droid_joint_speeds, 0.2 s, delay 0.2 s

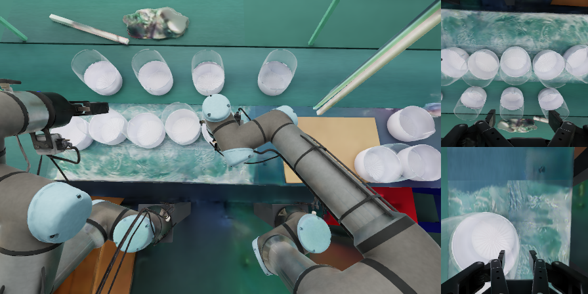R joints 116 -88 117 -119 -90 -63, 353 18 147, 0 0 -100, -100 0 0, 44. L joints 73 -127 112 -102 -82 -15, 368 368 429, 48 0 -88, 0 100 0, 88. Camera 140 8 910, 23 0 -97, 0 -100 0

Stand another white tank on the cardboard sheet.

[0.00, 0.03, 0.03, -0.06, 0.00, 0.00, 0.55, 0.00, 0.00, 0.00, 0.00, 0.00, 0.00, 0.00]
